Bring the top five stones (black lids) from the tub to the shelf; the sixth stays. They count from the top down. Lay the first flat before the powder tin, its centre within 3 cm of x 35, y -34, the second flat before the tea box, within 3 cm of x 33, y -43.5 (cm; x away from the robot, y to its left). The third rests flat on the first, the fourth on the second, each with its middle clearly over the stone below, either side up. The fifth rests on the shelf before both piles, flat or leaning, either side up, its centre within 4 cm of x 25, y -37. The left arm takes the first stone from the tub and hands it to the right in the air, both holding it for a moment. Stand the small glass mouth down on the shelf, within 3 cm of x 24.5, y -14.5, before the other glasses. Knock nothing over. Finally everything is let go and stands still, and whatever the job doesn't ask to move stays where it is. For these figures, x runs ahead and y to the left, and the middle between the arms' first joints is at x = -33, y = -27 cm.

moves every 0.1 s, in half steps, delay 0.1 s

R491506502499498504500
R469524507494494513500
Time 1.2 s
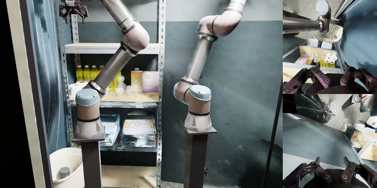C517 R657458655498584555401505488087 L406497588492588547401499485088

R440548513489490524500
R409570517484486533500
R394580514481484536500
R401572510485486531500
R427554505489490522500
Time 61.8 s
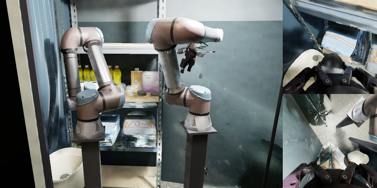C517 R575577635480597516434499425087 L413663632491594534596499526078

L703378542510550503490
L709386542510554501490
L713392543510556501490
L715394543513556500490
L717396544513558500490
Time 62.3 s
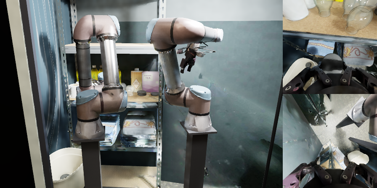C517 R575577635480597516434499425087 L444646639500592540600500499078

L714402551513556498490
L711406561513556498490
L702416577514554496490
L695424594514554496490
L681436613516550494490
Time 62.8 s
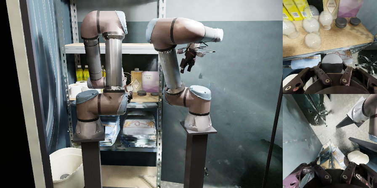C517 R575577635480597516434499425087 L475632649514589544596499471078

L669448626516548494490
L654460640515544492490
L643470649515540492490
L635476655515538492490
L630482660515536492490
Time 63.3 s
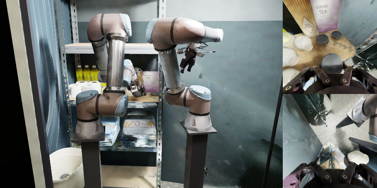C517 R575577635480597516434499425087 L499625669528584546586499449077

L624488656510530495490
L621492653505524497490
L618500644494516505490
L614506634486508511490
L601514616478500516490
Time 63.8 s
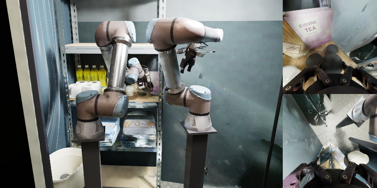C517 R575577635480597516434499425087 L517624692535583544579500439077

L589522600473494519490
L565532569473494521490
L545540545473496521490
L526542524473498519490
L515544513476498518490
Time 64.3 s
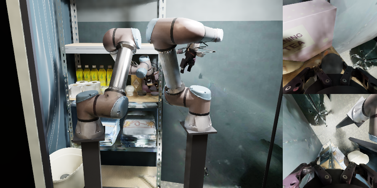C517 R575577635480597516434499425087 L528628705525591533580500440077

L508532507481500513490
L503522503489500509490
L502512501494500505490
L500506500
hold
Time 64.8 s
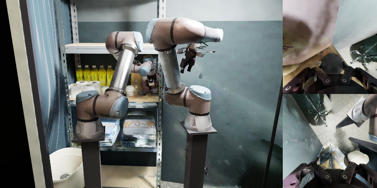C517 R575577635480597516434499425087 L528632706520594526580500440077

hold
hold
L501504498499500502514
L501506498499500502510
L501506498500500500510
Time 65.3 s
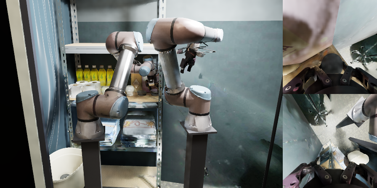C517 R575577635480597516434499425087 L528633705520594526580500441077

L502508501500500500510
L500490500506500495510
L501474498514500489500
L489458486522502484500
L480442477529502479500
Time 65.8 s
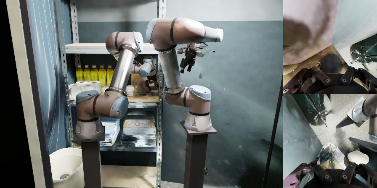C517 R575577635480597516434499425087 L529632705522593529580500440087

L454444451532506476500
L431454423533508474500
L407466393530504478500
L391476369524500482500
L377488346513488491500
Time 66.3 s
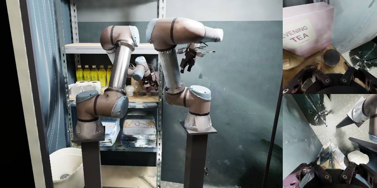C517 R575577635480597516434499425087 L520626695533584542579499438087

L369496329504480499500
L363504317494470505500
L358510311489464507500
L349518315487460509500
L341526321485456508500
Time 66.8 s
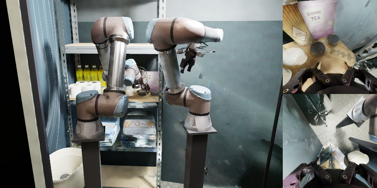C517 R575577635480597516434499425087 L500626669527585546586500449087

L327540338485452508500
L316550353484450506500
L307564378486446506500
L299574398486444504500
L293582417487442502500
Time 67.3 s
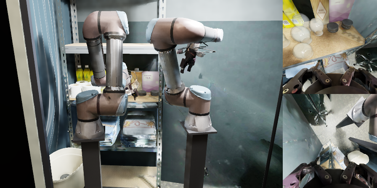C517 R575577635480597516434499425087 L473634647513589544596500473087

L289588431487442502500
L287592438487442500500
L285596444487442500500
L287600445489442501500
L289604445490444499500
